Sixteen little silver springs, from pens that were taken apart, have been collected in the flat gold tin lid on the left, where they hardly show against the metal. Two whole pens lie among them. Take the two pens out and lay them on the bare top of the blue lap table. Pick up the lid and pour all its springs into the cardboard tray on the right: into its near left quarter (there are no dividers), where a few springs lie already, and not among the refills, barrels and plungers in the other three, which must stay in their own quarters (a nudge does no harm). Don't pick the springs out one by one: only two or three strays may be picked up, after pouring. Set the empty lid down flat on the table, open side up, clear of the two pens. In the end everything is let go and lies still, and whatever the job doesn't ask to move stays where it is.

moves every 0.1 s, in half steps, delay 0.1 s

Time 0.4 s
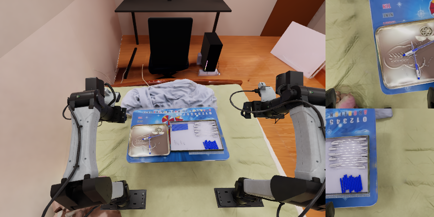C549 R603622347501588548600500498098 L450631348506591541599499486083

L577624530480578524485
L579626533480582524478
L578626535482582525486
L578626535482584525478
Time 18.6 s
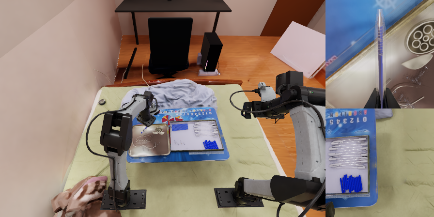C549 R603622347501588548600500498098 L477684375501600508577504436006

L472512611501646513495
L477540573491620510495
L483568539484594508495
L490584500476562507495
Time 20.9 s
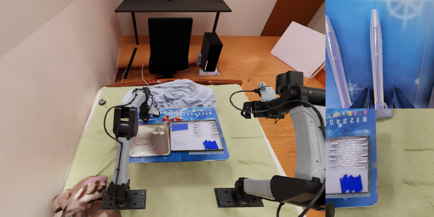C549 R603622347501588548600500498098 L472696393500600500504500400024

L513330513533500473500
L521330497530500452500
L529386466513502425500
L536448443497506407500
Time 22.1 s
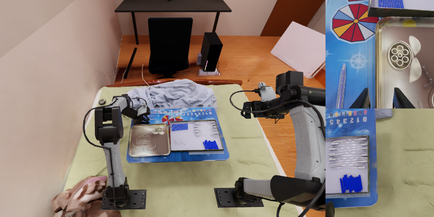C549 R603622347501588548600500498098 L479683381574568502506497400024

L512496501506502493500
L511498498503502495500
L507498497
L505498497
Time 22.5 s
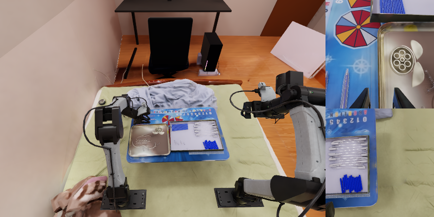C549 R603622347501588548600500498098 L480683381576565503505499400024

hold
hold
hold
hold
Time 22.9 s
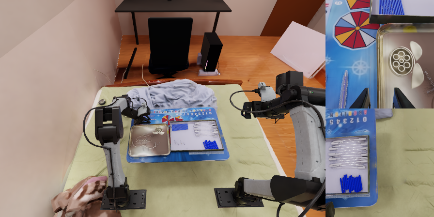C549 R603622347501588548600500498098 L480683381576565503505499400024

hold
L500504508504500501500
L501512515508498500500
L501526513506498499500
L502540509
L503544505
L503550503496500499500
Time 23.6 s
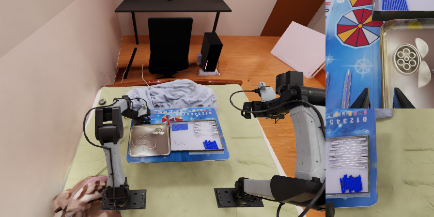C549 R603622347501588548600500498098 L480685382576564506505503400024

L502552500
L502550500494500501500
L502542499
L502538499
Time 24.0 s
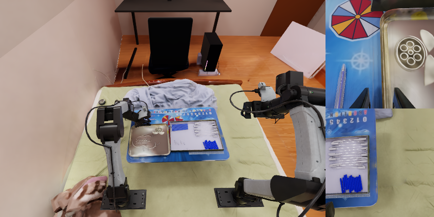C549 R603622347501588548600500498098 L481691382576564505505502400024

L503536497
L503534495494500501500
L503528495492500500500
L503522495494500501500
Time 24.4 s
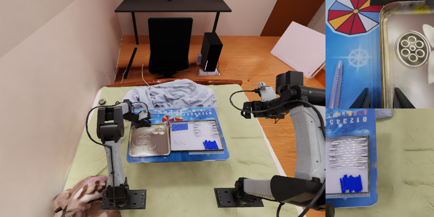C549 R603622347501588548600500498098 L481694382576564505505502400024

L503518497494500501500
L503516497
L503516497
L503516497
L503514497496500501476
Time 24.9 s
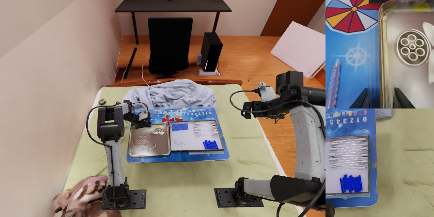C549 R603622347501588548600500498098 L481695382577564505505501400024

L500508498498500501476
L498508500498500501491
L498508500
L498508500
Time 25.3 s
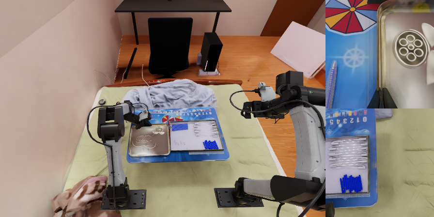C549 R603622347501588548600500498098 L481695382577564504505500400002

L498508500
L498484500
L496460499
L497442497
L499424498
L501428496
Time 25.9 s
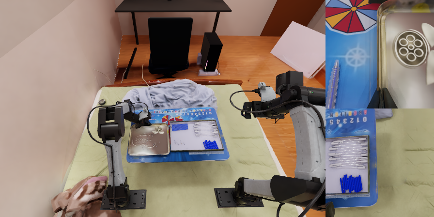C549 R603622347501588548600500498098 L481694382576565503505499400002

L501434496
L501442496
L502444499506498499498
L502444500509498498498
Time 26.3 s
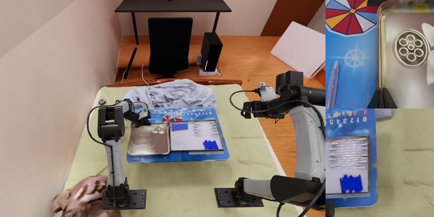C549 R603622347501588548600500498098 L481693381576565501505496400002

L501442502509498498499
L502448500507498497498
L502462499
L503482497
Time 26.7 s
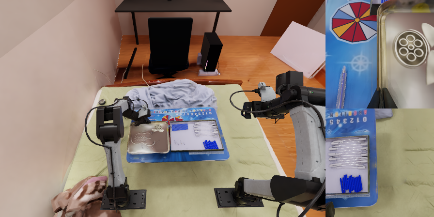C549 R603622347501588548600500498098 L481687382575566504505500400002

L502496499
hold
hold
hold
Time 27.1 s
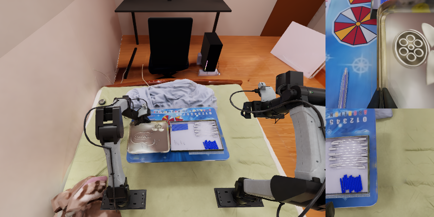C549 R603622347501588548600500498098 L481685382576565504505500400002

hold
hold
hold
hold
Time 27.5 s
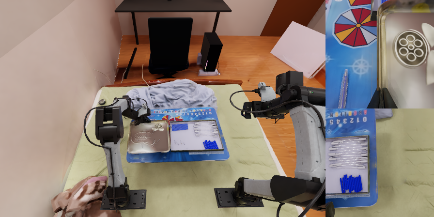C549 R603622347501588548600500498098 L481685382576565504505500400002

L500504500
L500504500
L506500512499500504499
L513494522499498506499
L527480543504496511498
L538474556506496518499
L544470566511498525498
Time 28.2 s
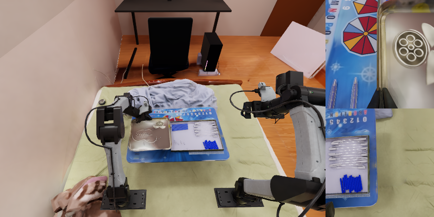C549 R603622347501588548600500498098 L484681385576565506506502400002

L545470570514496530498
L545470570516496537498
L543468570520496539499
L540464557526498545499
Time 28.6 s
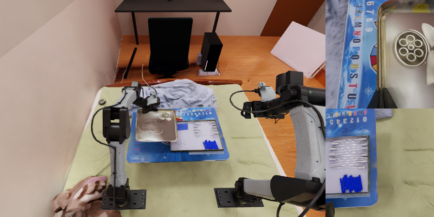C549 R603622347501588548600500498098 L494670396569572513503514401002

L535460543531498550498
L537452519535504553498
L539434509541510553499
L547416503550516551499
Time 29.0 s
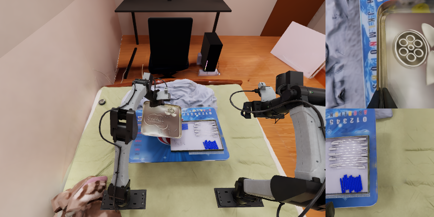C549 R603622347501588548600500498098 L505663400555581520495527404002

L551402500558520549499
L555388494565522546499
L560374491572522542499
L561370485577522539498
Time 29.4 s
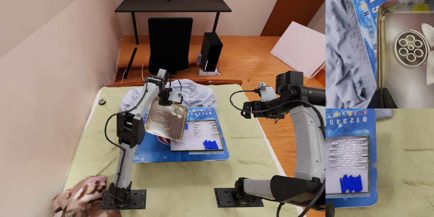C549 R603622347501588548600500498098 L517655394541587528474541412002

L562374482580522535499
L557390474579520531499
L555400476578520528499
L545408474578514525498
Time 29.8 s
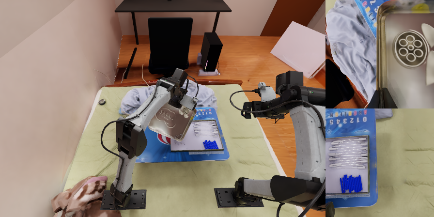C549 R603622347501588548600500498098 L531642383535582545452557433002

L541406475579510521499
L532408470580502517499
L526404469581494515498
L521410470578490510499
